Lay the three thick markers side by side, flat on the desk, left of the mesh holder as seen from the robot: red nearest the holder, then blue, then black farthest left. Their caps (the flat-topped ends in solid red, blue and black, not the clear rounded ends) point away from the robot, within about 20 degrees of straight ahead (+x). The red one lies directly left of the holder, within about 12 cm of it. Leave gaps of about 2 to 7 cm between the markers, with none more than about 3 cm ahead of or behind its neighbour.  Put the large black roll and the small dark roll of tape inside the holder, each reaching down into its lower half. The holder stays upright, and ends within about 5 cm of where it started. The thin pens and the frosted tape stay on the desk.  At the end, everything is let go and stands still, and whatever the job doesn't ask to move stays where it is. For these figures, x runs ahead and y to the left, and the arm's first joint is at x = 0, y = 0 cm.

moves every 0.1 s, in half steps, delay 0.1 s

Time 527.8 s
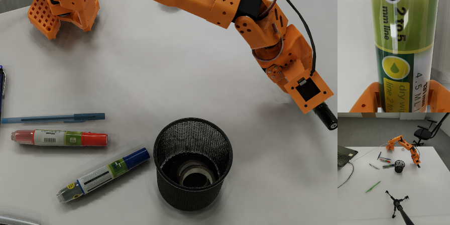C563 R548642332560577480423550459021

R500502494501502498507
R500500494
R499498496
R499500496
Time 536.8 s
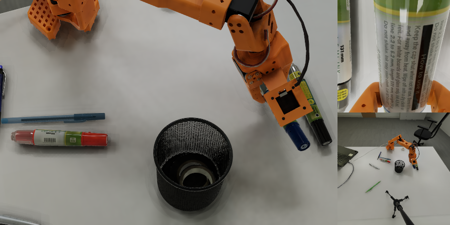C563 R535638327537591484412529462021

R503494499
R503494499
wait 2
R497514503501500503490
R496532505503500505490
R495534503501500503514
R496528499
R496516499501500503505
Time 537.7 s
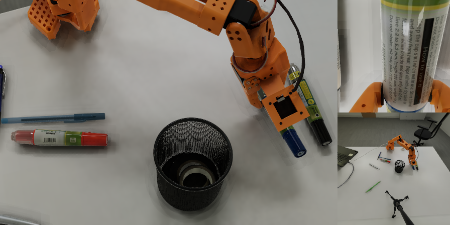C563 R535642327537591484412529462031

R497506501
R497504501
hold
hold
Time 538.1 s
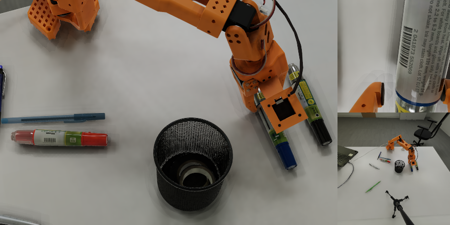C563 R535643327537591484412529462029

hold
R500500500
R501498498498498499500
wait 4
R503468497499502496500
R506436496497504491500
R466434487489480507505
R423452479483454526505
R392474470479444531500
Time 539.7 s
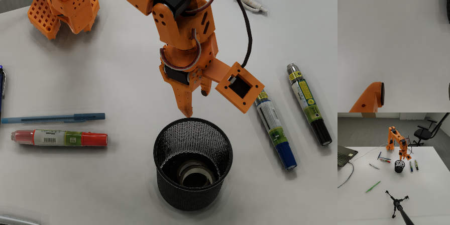C563 R503629320517597484453494412033

R372490480504454527500
R373494482508460521500
R372498486511466518500
R381504485515472513500
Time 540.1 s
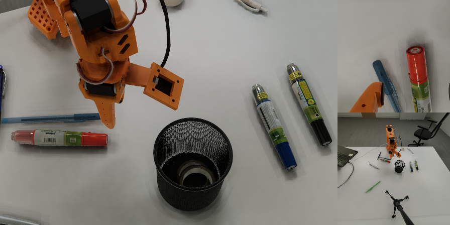C563 R477628316503600492489492401033

R390508484517478507500
R429520492512488502500
R463530499506498500500
R487518500
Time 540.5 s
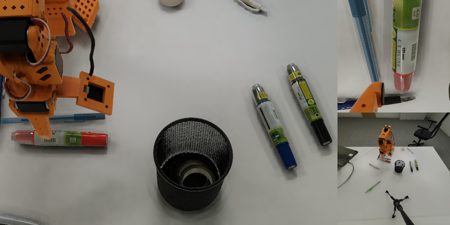C563 R461631314500600499501499400033

R499506502
hold
hold
hold
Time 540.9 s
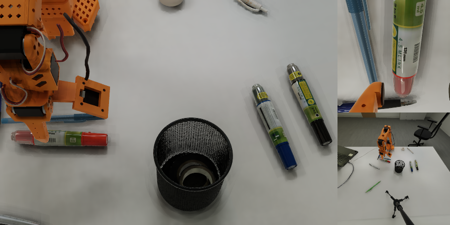C563 R461632314500600501501501400033

hold
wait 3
R493520502500506500500
R487540502500512500500
R488548505502510501500
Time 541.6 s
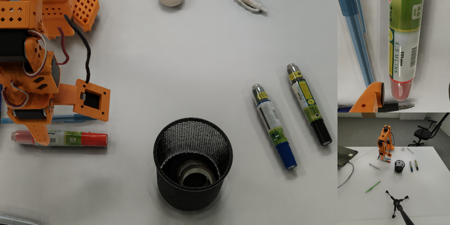C563 R460636314500600500500500400033

R492546506502508501500
R496538505
R496530505
R497512497500504500487
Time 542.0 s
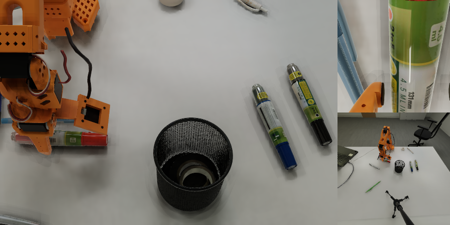C563 R459643314500600500498500400033

R497498491500504500487
R501496492498500499481
R504498495498498499488
R503498499500498500490
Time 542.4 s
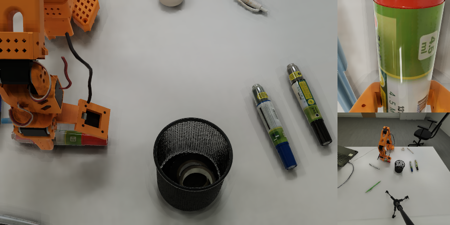C563 R459644313500600500497500400020

R501498496498500499490
R499498497498500499490
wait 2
R501474496498502499490
R502448494496504501490
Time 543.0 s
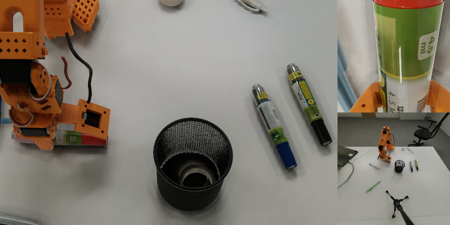C563 R459643314500600503497503400020

R537438510490510499490
R570438531490518499490
R600452543487520494490
R611466542485526489490
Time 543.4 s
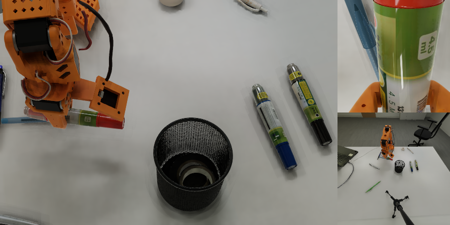C563 R471631318502600494481495402020

R624472533487530481490
R629474523489534475490
R632482507493548470490
R630496500502562469490
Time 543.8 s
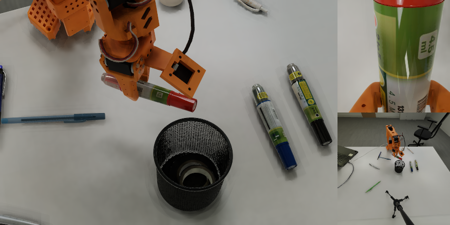C563 R497626323514598486450495414020

R617512481509572471490
R605522468512578475490
R584532466512568476490
R570538472509556478490
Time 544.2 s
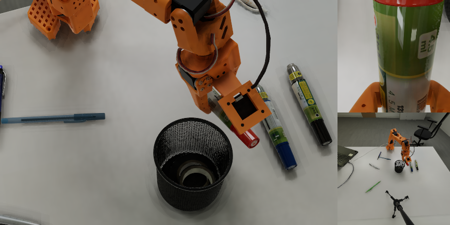C563 R517629317525595482415512449020

R542536482505532485490
R522530490501510492490
R508514494
R500500494498500499490
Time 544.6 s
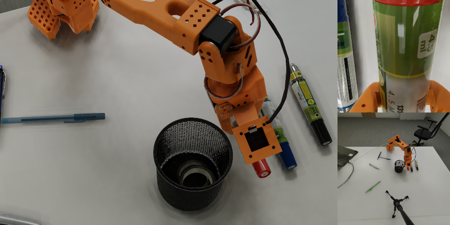C563 R524637313528594480408520468020

R499496497
hold
R503496499
hold
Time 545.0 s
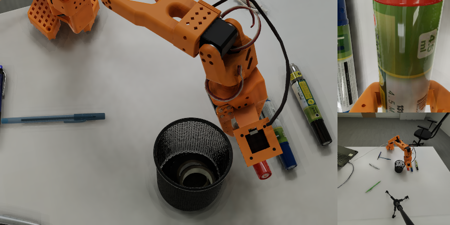C563 R524636313528594479408521468020

R503494499
hold
hold
hold
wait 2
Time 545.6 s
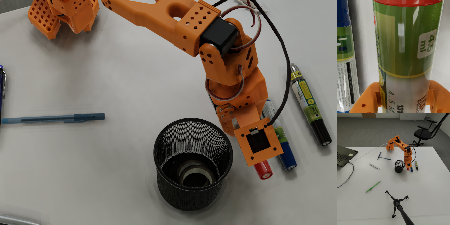C563 R524636313529594479408521468020

hold
hold
R499508502500502500490
R498516499501504498490
R493532502503504503507
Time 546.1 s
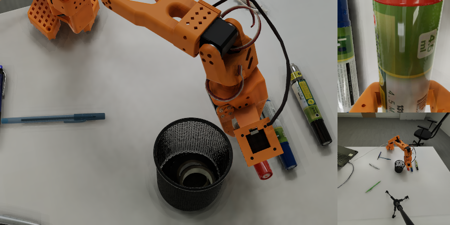C563 R524638313528594480408521468020

R490538499504504506500
R492532499503504503509
R495524503
R496514501501502503514
